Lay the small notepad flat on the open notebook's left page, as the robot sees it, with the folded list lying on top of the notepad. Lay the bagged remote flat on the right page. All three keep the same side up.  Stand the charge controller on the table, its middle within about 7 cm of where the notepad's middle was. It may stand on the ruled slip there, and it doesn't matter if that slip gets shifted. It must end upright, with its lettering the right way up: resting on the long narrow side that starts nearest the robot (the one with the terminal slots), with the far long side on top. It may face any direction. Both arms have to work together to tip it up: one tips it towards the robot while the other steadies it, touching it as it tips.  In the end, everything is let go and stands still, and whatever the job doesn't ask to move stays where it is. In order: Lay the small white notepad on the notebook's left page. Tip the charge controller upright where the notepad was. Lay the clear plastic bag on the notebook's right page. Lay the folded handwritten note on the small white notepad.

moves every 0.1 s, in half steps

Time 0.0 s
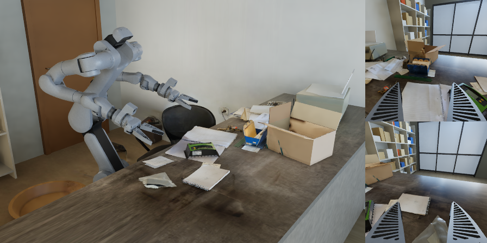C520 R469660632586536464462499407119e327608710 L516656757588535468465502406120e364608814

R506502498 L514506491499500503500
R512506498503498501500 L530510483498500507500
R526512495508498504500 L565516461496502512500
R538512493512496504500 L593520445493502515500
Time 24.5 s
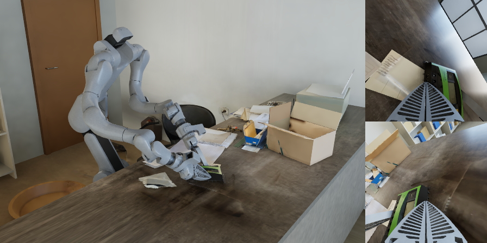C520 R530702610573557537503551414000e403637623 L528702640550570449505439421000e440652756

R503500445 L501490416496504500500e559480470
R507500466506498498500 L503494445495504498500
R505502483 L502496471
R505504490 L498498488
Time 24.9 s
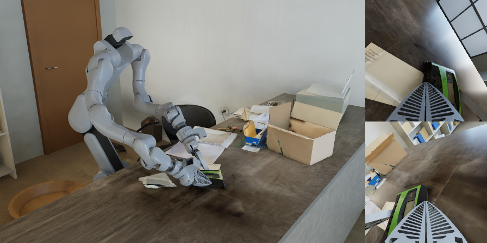C520 R530704602573557538503553415000e409634621 L529702631549569447504438422000e447650753

R505502496 L498496494e524500513
R504500500 L499496498e527500516
R502500510 L507494502
R499502515 L508492497
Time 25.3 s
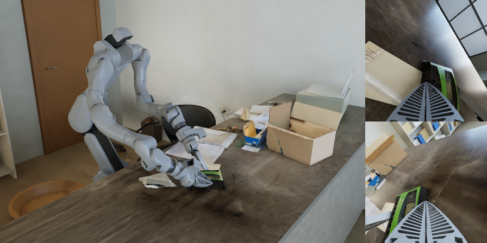C520 R531703601573556538504553415000e411633621 L528702631549569446503437422000e450650755

R499502513 L504492492
R496504512 L501494491e522494501
R495504515 L499494492e518496502
R495502515 L502494495
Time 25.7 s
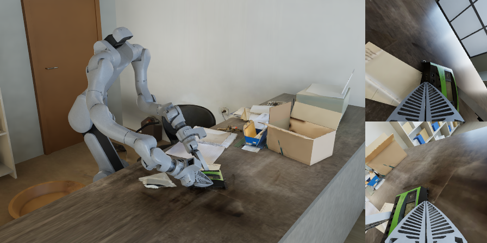C520 R532703601574556537504552414000e410634621 L528702631549569447504438422000e452649755

R495504515 L502494493
R495504515 L500494494
R495502517 L500494494
R495502517 L500494494
R495504515 L500494494
R495504515 L500494494
R495502517 L500494494
R495502517 L500494494
R495500517 L500494494
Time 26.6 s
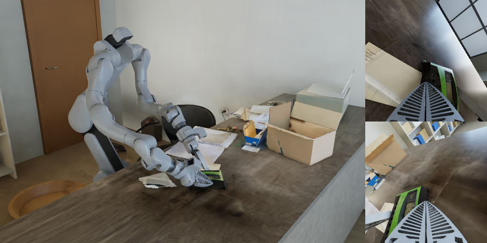C520 R531703601574557537504552414000e410634621 L529702631549569447504438422000e453649755

R496498518 L500494494
R495488521 L499494496e515498507
R496480525 L499492498e518498508
R494472530 L499494503
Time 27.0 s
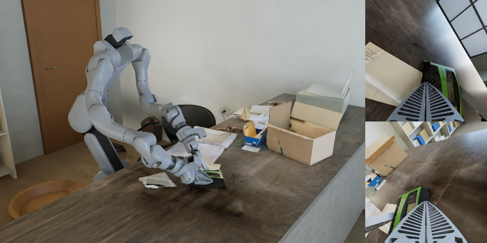C520 R532700602574556537504552414000e408634621 L529702631549569447504438422000e454649756

R493466534 L500494506
R492468537 L496496508
R491472539 L495500510
R491474544505498502500 L496500512
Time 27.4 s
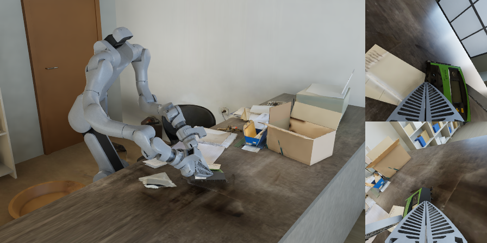C520 R532693606574556537503552414000e404634620 L529702634550569447504438422000e454650758

R491476544 L498500511
R489480547 L497500510
R489482547 L497500510
R489486551 L496498508
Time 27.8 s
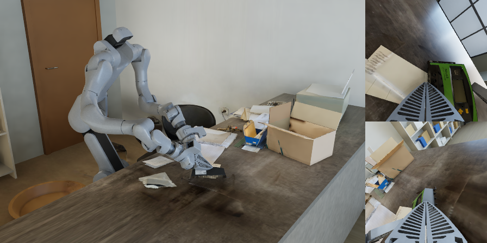C520 R532687611574556537503552414000e401634620 L528703637550569447504438422000e453651761

R490488553 L498496505
R490492553505498502500 L498492501
R488494555505496502500 L499486498
R488496554505496502500 L500478494
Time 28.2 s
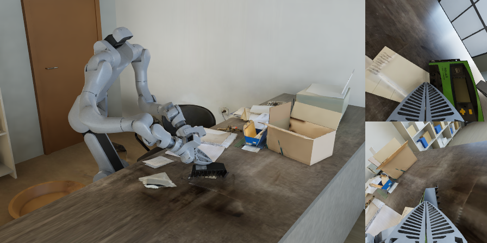C520 R532683617574556537504551414000e399636622 L528703638549570448504438421000e452651762

R487500552505498502500 L500472489
R486504548505498502500 L498472490
R486508543503498503500 L500472496
R488508530 L499482503
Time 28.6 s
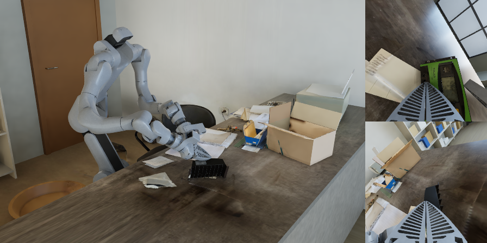C520 R531681624574555538504552415000e397638624 L528698637549568446503437423000e452651762

R489508529e488498496 L500486504
R491506529e485496495 L500490506
R491506522 L499494509
R493504526 L499494513
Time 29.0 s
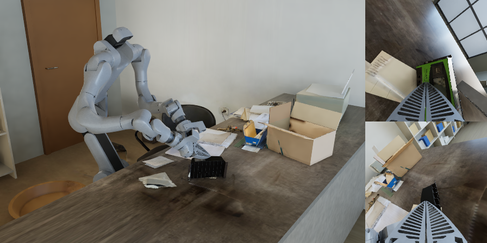C520 R530681628574556538504552415000e395638624 L528696638549568446503437423000e452652762

R493504528 L499494515
R493504526 L500496517
R494506524e490496495 L497496516
R494506519e488492491 L499498513e484504502
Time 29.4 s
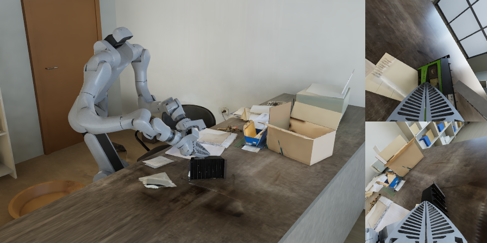C520 R530681632574556538504553415000e394639625 L528695641549568446503437423000e451652764

R493508511 L499500509e484504497
R495506508 L497500503
R495506508
R495506508
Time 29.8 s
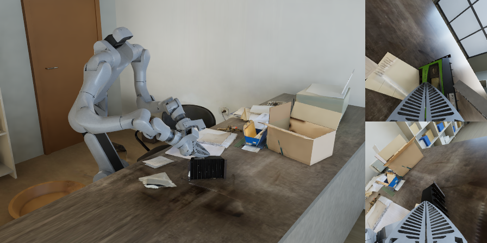C520 R530681632574556538504552415000e394638624 L527695642549569446503437423000e449653764

R495504508
R495504508 L503500503
R496504506
R497504503
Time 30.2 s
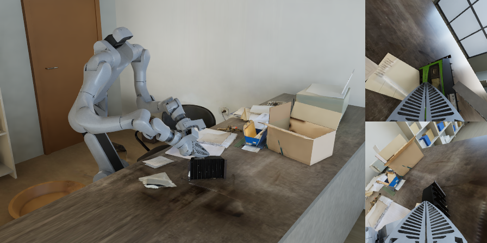C520 R530682633574556538504553415000e393638624 L528695642549569446503437422000e449653764

hold
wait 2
R496498500 L495496510
R493494498 L489492523
R489484493 L482488556502500499514
